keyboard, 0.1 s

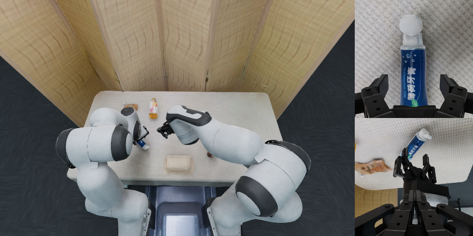R -114 885 517, -74 64 21, -27 0 -96, 1. L -273 1082 555, 0 100 0, -71 0 -70, 66. Camera 1147, -2 83 56, 100 2 0

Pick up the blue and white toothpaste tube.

R> x1 L> f2 x1
